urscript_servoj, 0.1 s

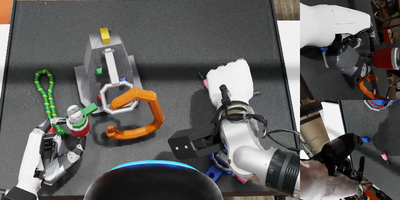R joints -51 -52 72 -12 -50 53 33, 369 -167 84, 22 -25 -94, 96 24 15, 31, tips 5 77 183, -5 125 180, -14 82 116, -32 84 115, -51 89 116. L joints 13 42 -24 2 -27 -31 13, 277 122 125, 55 -83 6, -83 -55 4, 29, tips -3 -80 182, -12 -124 180, -21 -81 116, -38 -83 114, -56 -87 113. Camera 2 17 861, 42 -3 -91, -1 -100 3
servoj([-0.8879, -0.9070, 1.2592, -0.2101, -0.8699, 0.9267, 0.5754]) # right
rq_move(173) # right
set_thumb([0.005, 0.077, 0.183]) # right
set_index([-0.005, 0.125, 0.180]) # right
set_middle([-0.014, 0.082, 0.116]) # right
set_ring([-0.032, 0.084, 0.115]) # right
set_little([-0.051, 0.089, 0.116]) # right
servoj([0.2275, 0.7334, -0.4130, 0.0392, -0.4674, -0.5432, 0.2271]) # left
rq_move(179) # left
set_thumb([-0.003, -0.080, 0.182]) # left
set_index([-0.012, -0.124, 0.180]) # left
set_middle([-0.021, -0.081, 0.116]) # left
set_ring([-0.038, -0.083, 0.114]) # left
set_little([-0.056, -0.087, 0.113]) # left

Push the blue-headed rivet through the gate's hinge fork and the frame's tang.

servoj([-0.9710, -0.8076, 1.3596, 0.0327, -0.9205, 0.8502, 0.6048]) # right
rq_move(182) # right
set_thumb([0.005, 0.076, 0.183]) # right
rq_move(255) # left
set_thumb([-0.003, -0.079, 0.182]) # left
set_index([-0.012, -0.123, 0.179]) # left
